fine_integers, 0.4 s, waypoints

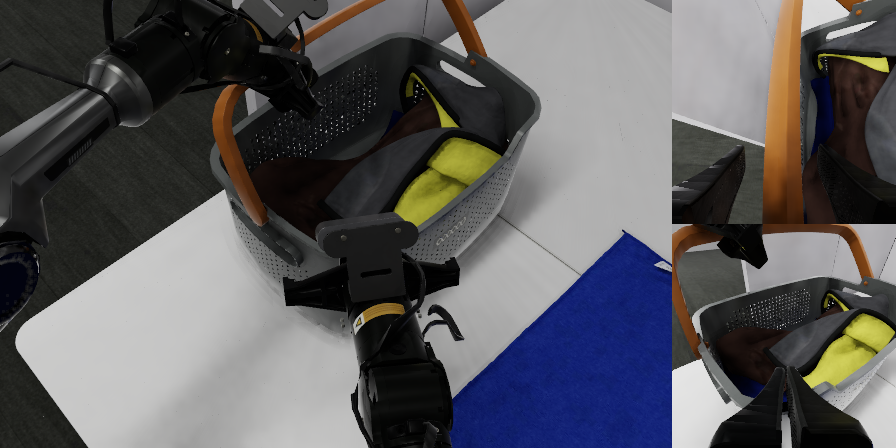R 437 280 204, 55 76 -35, 81 -59 0, 3. L 513 481 264, 64 31 -70, 6 -93 -36, 62. Camera 140 4 769, 41 43 -80, 72 -69 0
43654,28043,20395,-19816,-10081,-13782,332,51346,48134,26361,-26051,975,-9582,6161

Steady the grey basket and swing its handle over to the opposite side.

43714,27716,17426,-20421,-10458,-13237,281,51646,44749,26292,-28274,32,-10592,5636
